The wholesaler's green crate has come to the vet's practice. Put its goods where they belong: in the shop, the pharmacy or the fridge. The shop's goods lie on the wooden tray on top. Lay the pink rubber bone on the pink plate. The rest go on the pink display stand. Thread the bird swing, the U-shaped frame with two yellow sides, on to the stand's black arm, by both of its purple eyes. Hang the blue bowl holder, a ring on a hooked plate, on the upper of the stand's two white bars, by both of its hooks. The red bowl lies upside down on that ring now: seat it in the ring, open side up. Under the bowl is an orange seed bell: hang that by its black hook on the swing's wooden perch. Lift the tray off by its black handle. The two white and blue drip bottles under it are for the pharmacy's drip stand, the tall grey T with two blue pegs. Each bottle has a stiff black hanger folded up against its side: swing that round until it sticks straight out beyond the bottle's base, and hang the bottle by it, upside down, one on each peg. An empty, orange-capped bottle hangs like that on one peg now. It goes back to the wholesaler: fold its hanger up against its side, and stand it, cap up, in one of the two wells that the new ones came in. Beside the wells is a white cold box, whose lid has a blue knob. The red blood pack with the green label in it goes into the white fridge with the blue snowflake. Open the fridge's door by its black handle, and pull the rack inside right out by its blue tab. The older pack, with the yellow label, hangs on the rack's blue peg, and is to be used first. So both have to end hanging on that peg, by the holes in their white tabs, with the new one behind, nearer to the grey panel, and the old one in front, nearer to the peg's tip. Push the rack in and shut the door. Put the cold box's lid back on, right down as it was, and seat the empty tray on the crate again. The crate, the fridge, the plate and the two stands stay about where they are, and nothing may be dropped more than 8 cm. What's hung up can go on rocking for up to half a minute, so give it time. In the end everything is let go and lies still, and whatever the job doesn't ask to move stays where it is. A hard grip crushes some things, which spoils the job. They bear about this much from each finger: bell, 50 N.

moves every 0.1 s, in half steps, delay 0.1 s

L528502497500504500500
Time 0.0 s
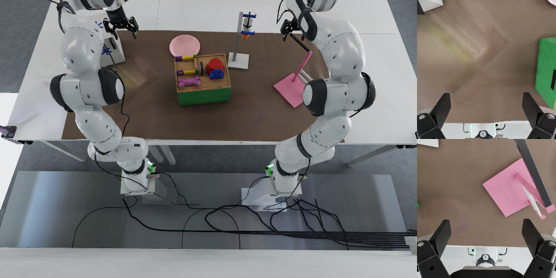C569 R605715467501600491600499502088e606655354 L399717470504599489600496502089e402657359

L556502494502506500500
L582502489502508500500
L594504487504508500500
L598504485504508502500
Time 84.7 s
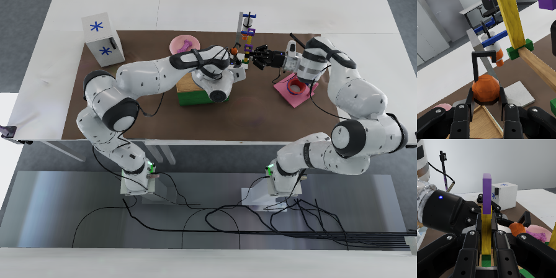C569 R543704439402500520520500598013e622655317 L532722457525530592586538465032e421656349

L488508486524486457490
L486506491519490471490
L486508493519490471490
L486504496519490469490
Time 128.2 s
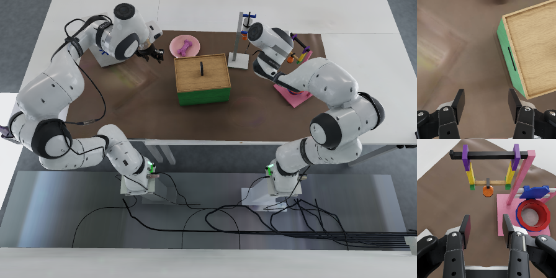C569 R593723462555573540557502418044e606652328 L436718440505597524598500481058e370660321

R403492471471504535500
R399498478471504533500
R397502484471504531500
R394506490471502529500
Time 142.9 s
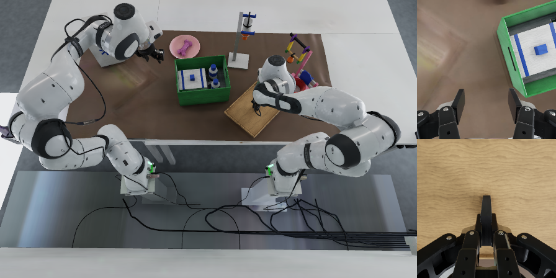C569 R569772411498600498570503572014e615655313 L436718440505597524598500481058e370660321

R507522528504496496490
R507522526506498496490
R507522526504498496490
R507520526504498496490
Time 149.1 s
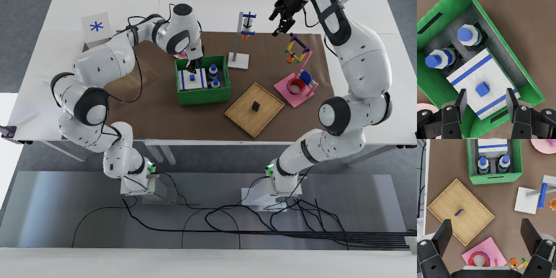C569 R566677448458591498495500600086e615653338 L488733440510599504447509415053e399654349

R496494490 L545518518502552510500
R498498494 L545520518502552510500
L545520518502552510500
L543522518502552510500
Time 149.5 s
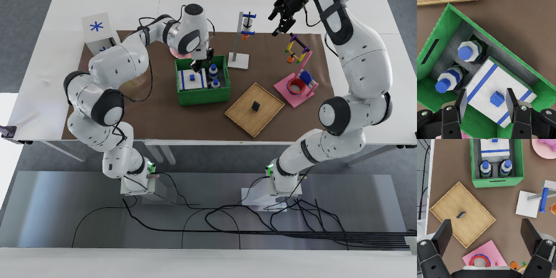C569 R565676447457590497494500600086e615653338 L496735440508600502426507434053e410655350

L541522521502552510500
L541522521502552510500
L541526521502550510500
L541530521502550510500
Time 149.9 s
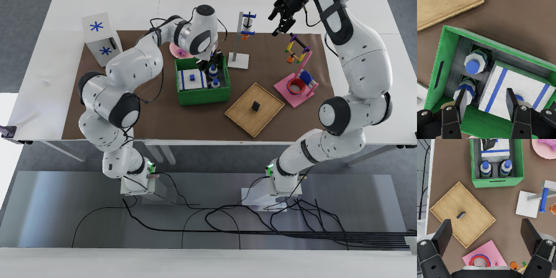C569 R565676447457590497494500600086e615653338 L504737440505600501410505457053e421657349

L537542521502548510500
L531550523500544510500
L521550523500534508500
L507550522500520506500
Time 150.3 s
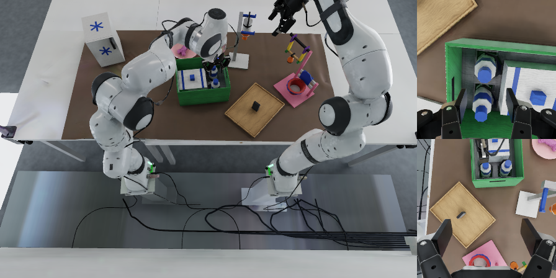C569 R565676447457590497494500600086e615653338 L511741440501600501402502482053e431659350

L497546522500510504500
L493540520
L491536520
L493534520
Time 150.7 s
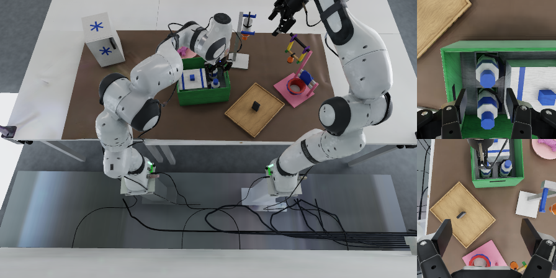C569 R565676447457590497494500600086e615653338 L512746440498600501401498489053e435661350

L493536520
L493540518
L491542518
L491538516
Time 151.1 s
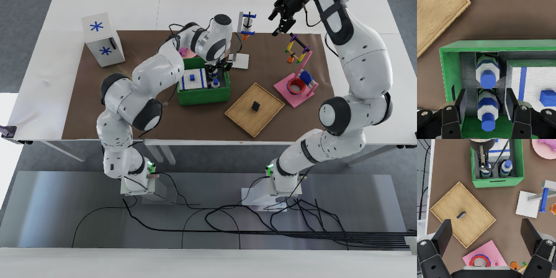C569 R565676447457590497494500600086e615653338 L513747441498600501401498489053e436662350

L491534516
L489528516
L489526516
L489524514
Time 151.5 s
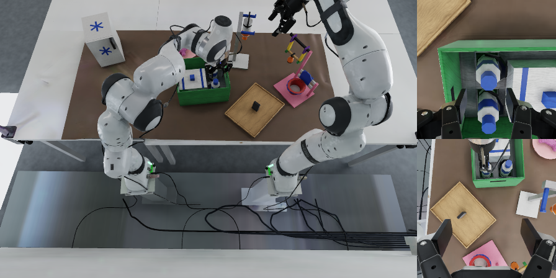C569 R565676446456590497494500600086e615653337 L513749441497600501401498489053e437662351

L489524514
L490522510
L492514506
L498506502
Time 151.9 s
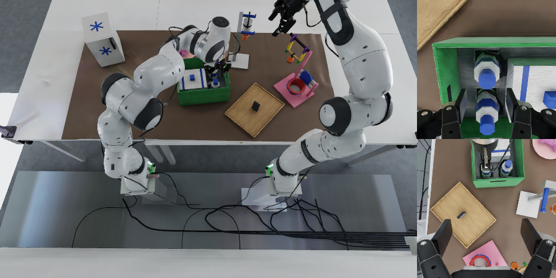C569 R565676446456590497494500600086e615653337 L511752443499600501401499488053e436662351

hold
L502496498
L502496498
L500496498
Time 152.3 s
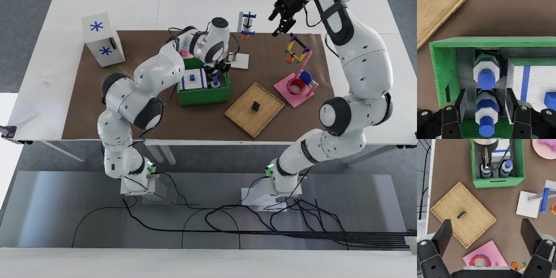C569 R565676446456590497494500600086e615653337 L511752443499600501401499488053e436662351

L500496498
L500496498
L500496498
L500496498
L500496498
L500496498
L500496498
L500496498
L500496498
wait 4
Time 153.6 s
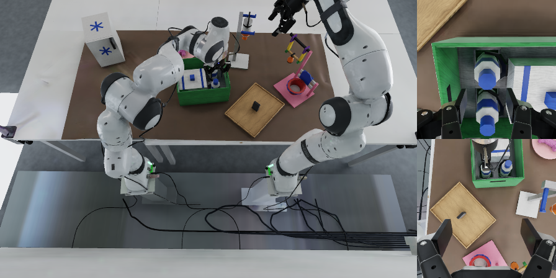C569 R565676447456590497494500600086e615653337 L512752443500600501401500489053e436662351

hold
L498522500
L498542500
L498562500
L500576504
L500574506
L502568510
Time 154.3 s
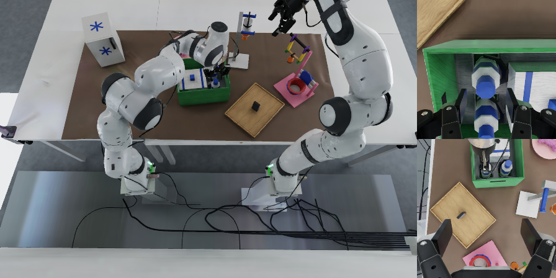C569 R565676447456590497494500600086e615653337 L511757441499600501401499489053e436662351

L502550512
L502534514
L502522514
L502516514
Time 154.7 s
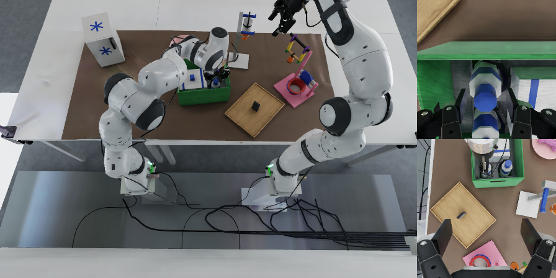C569 R565676447456590497494500600086e615653337 L511763441499600501401499488053e438663351

L502516514
L500516512
L500512510498502500460
L502508506500502500460
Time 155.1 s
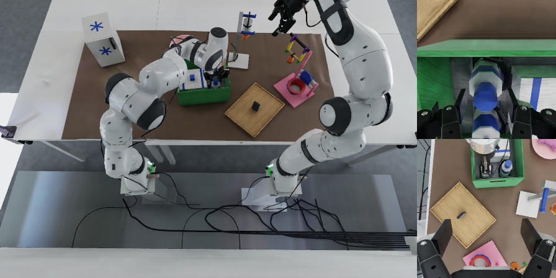C569 R565676447456590497494500600086e615653337 L511764442500600501401500488052e439664352

L504500504500500500460
L504496502500500500466
L504494500500500500471
L504494500500500500471
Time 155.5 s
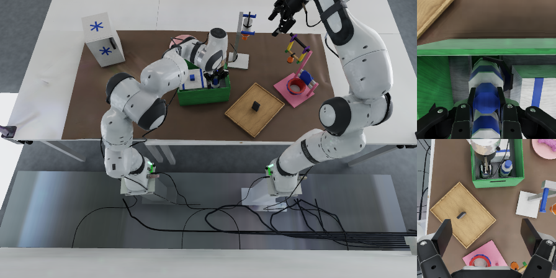C569 R565676447456590497494500600086e615653337 L511766443500600501401500489029e439664352

L504494502500500500471
L502494502
L500496502
hold
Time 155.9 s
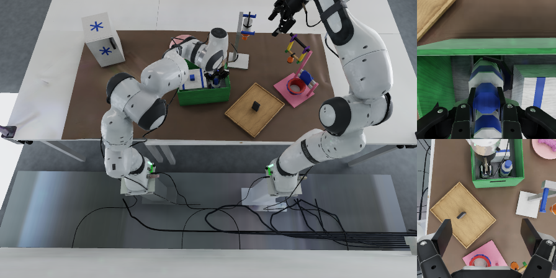C569 R565676447456590497494500600086e615653337 L512765443500600501401500489029e440664352

hold
L496470498
L498440496
L496414496
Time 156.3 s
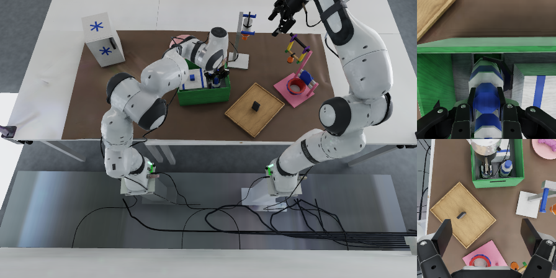C569 R565676446456590497494500600086e615653337 L512763443500600501401500489029e439664353

L494396496
L492384496
L490382494
L484386493
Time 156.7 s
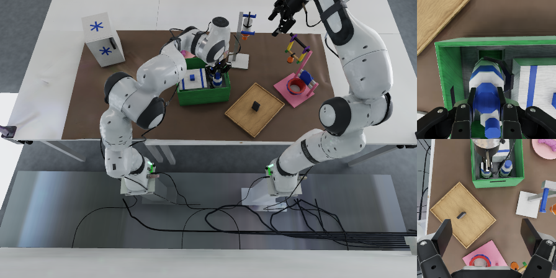C569 R565676446456590497494500600086e615653337 L514751444501600499400501490029e438663353

L480390493502496504490
L480394495502496504490
L478396495502486504490
L478394495502478502490
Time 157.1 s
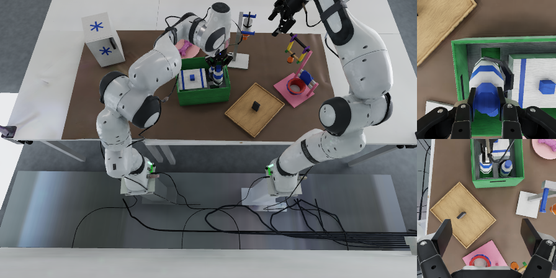C569 R565676447456590497494500600086e615653337 L514734443502600499401502489029e434662353

L476408495502476502490
L474424495500466498490
L472438495498456496490
L470450495496448494490
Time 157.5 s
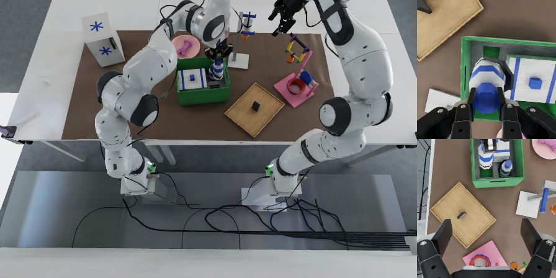C569 R565676447456590497494500600086e615653337 L513723444504600499403503478029e433661353

L470456491496444490490
L474458489494442488490
L473460485494442486490
L475464483492442486490
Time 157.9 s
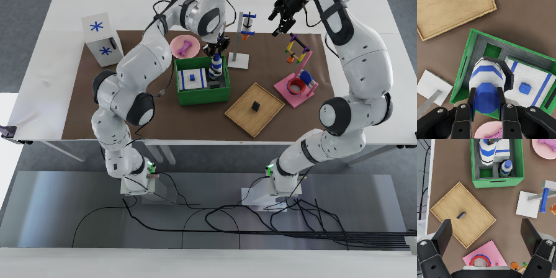C569 R565676447456590497494500600086e615653337 L511717445507600499412506453029e430660353

L475468481491442484490
L475470481491442484490
L477470483491444482490
L479470483491444482490
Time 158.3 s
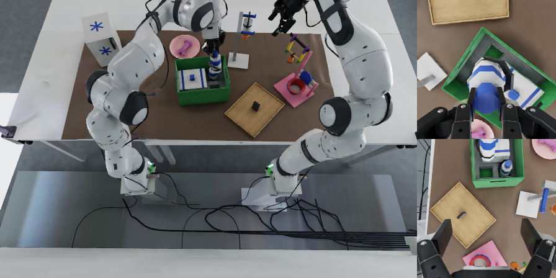C569 R565676447456590497494500600086e615653337 L508712445512599499429508430029e425658352

L481472485491444482490
L483472485489442482490
L485472483487444482490
L487472482487444480490
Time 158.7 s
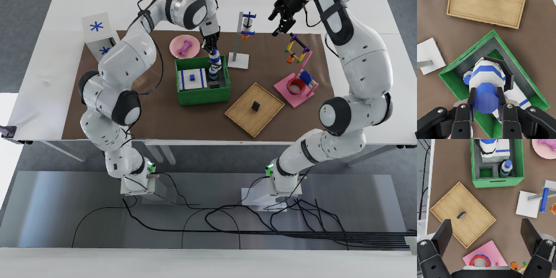C569 R565676447456590497494500600086e615653337 L507707445518598500452509413029e420657351

L489472484485444481490
L491472484485444481490
L493470482483444481490
L493470482483444481490
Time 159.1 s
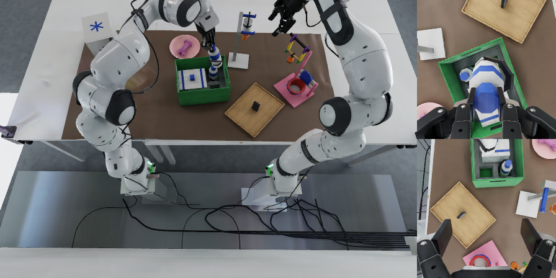C569 R565676447457590497494500600086e615653337 L506702445525597500479505402029e416656351

L495470482481446481490
L495470482481446481490
L495470484481446481490
L495470484481446481490
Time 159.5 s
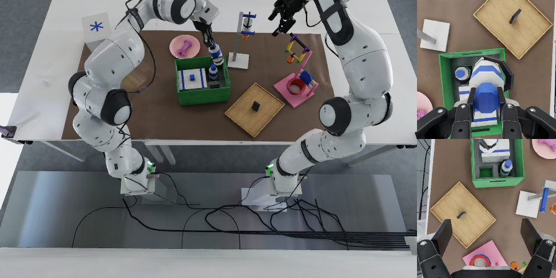C569 R565676447457590497494500600086e615653337 L506697444531595500506498400029e413655350

L495468484481446481490
L495468482479446481490
L497468482479446481490
L497468482477448481490
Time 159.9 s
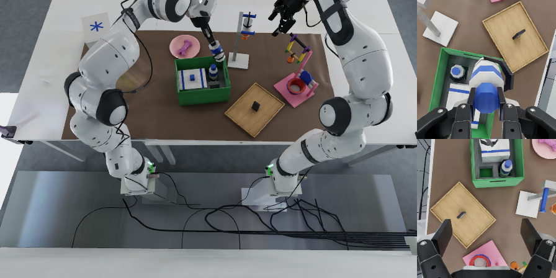C569 R565676447457590497494500600086e615653337 L506692445538592501535487407029e410654349

L499470482477448481490
L499470484475448481490
L501470484473448481490
L501468484473450481490
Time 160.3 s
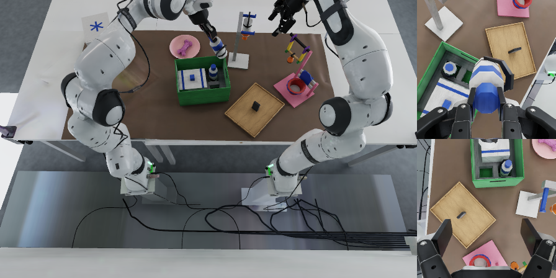C569 R565676447457590497494500600086e615653337 L506688444543590501554475419029e408654349

L502468486473450481490
R472494497 L504466486471450481490
R444488496 L504464486471450481490
R420484495 L506464488471450483490
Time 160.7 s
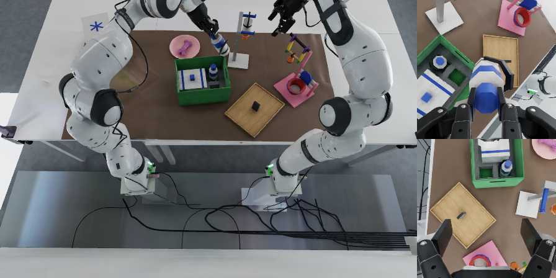C569 R563676446457590497494500600086e614653337 L508683444550586500570459442029e407654348

R406480495 L506462488471450483490
R404478499 L506460488469450481490
R404476503 L506460490469450481490
R408476509 L504460490471454483490
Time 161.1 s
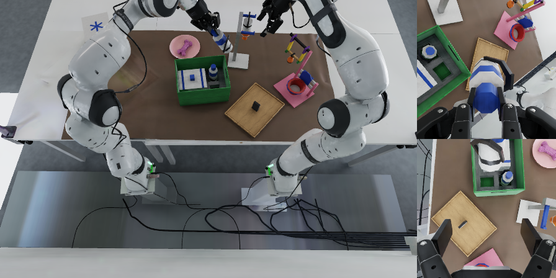C569 R551674444457590498494500600086e613653338 L509679444555583501578449464029e406654348

R416476511 L504464490475458485490
R426478511 L502468490480464487490
R448482512 L502476490486476489490
R454482510 L500480490488480490490
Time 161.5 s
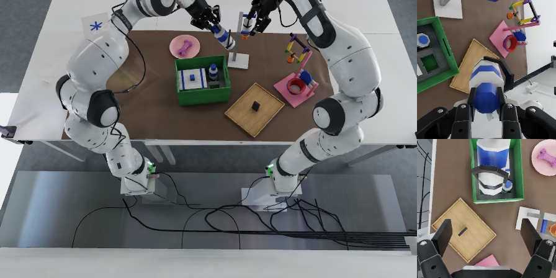C569 R540672443458591498494499600086e609653340 L510675444559581502580442485029e405654347

R458482509 L498482490490480490490
R458482505498498506500 L500480490490480490490
R458482505498498506500 L500480488490482490490
R458484505496498506500 L498482486492484490490
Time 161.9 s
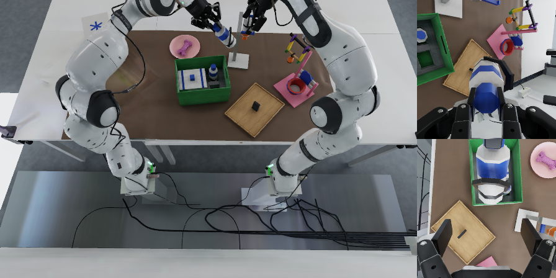C569 R537671444459591499494499600086e607653342 L511674445561579503579440494029e405654347

R460484505496500506500 L496484488492486492490
R460484505496500506500 L496486488492486492490
R460484505496498506500 L496486488492486492490
R466486505496498506500 L498488488494488492490
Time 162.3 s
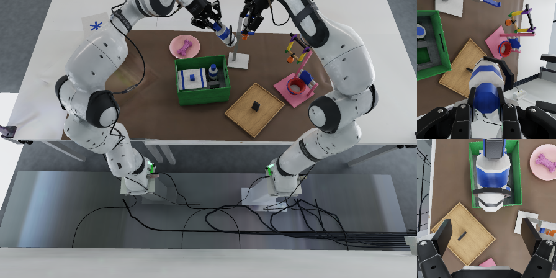C569 R533671444459591499495499600086e606653343 L511673445562579504579438501029e405654347

R472488505496498506500 L496488486496492492490
R476488505496498506500 L496490486496494494490
R478488505496498506500 L496492486498494494490
R478488503496498506500 L494492486498494494490
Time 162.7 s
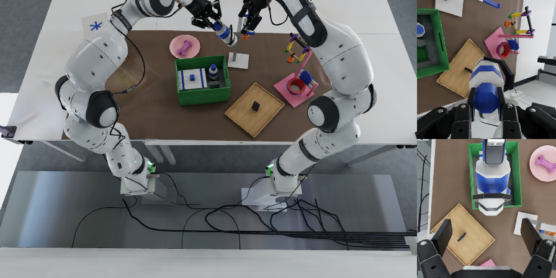C569 R532671444459591499495499600086e605653344 L512672445562578504578438503029e404654347

R480488503496498506500 L494494486498496494490
R484492505496498504500 L492500488
R492496504 L492504492
L496504496
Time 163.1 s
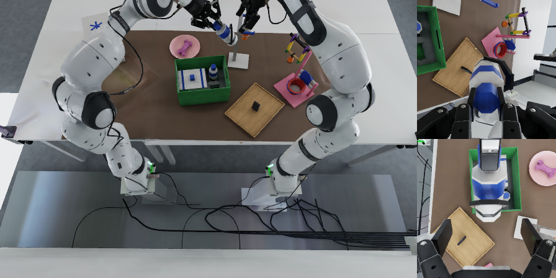C569 R530669444457590498494499600086e604653345 L511671443564576504576436505029e402653346

hold
R504498498 L504502502
R504498496 L504502504
R502500496 L502500506
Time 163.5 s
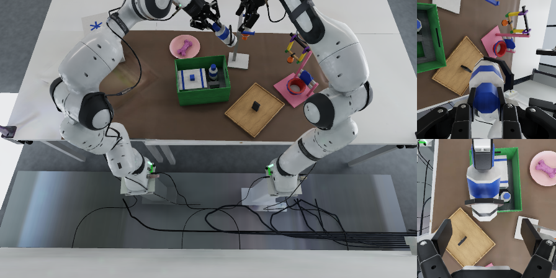C569 R530669445457590497494500600086e603654346 L511671442565576504576435505029e401653345

R500500496 L500500506
R500502496 L500500506
L500500506
L500500506
L500500506
L502500506
L502500506
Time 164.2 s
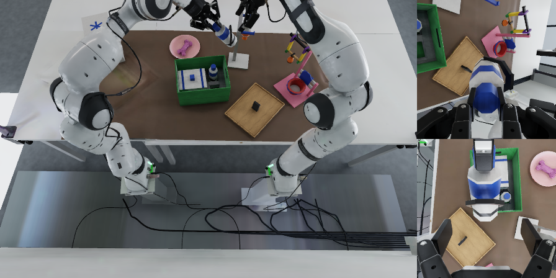C569 R529669445457590497494500600086e603654346 L511671442565576504576435505029e401653345

L502500504
L502498504
L502498504
L504498504
L502500504
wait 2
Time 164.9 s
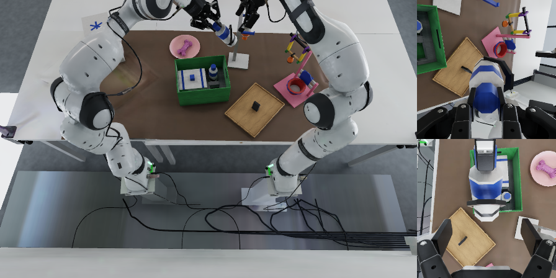C569 R530669444457590497494501600086e603654346 L511671443564576505576436505029e401653345

hold
hold
hold
hold
